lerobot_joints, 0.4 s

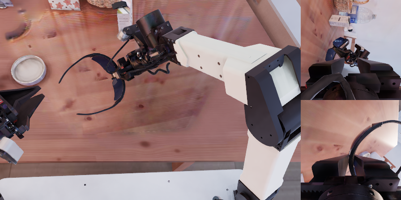R joints 32 112 78 -25 -35 2, 339 23 96, 2 68 -73, -63 58 52, 9. L joints 2 31 11 10 46 94, 239 192 196, 71 -70 -13, 17 -1 98, 29. Camera -2 -2 725, 38 -10 -92, -5 -100 8
{"right_j1.pos": 31.8, "right_j2.pos": 112.0, "right_j3.pos": 77.6, "right_j4.pos": -25.1, "right_j5.pos": -34.9, "right_j6.pos": 1.5, "right_grip.pos": 11, "left_j1.pos": 2.3, "left_j2.pos": 31.4, "left_j3.pos": 10.5, "left_j4.pos": 10.4, "left_j5.pos": 45.8, "left_j6.pos": 93.7, "left_grip.pos": 33}

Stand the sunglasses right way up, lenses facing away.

{"right_j1.pos": 34.9, "right_j2.pos": 118.1, "right_j3.pos": 88.4, "right_j4.pos": -40.3, "right_j5.pos": -23.8, "right_j6.pos": -15.6, "right_grip.pos": 0, "left_j1.pos": 6.2, "left_j2.pos": 22.0, "left_j3.pos": 8.1, "left_j4.pos": 7.7, "left_j5.pos": 37.1, "left_j6.pos": 96.9, "left_grip.pos": 35}
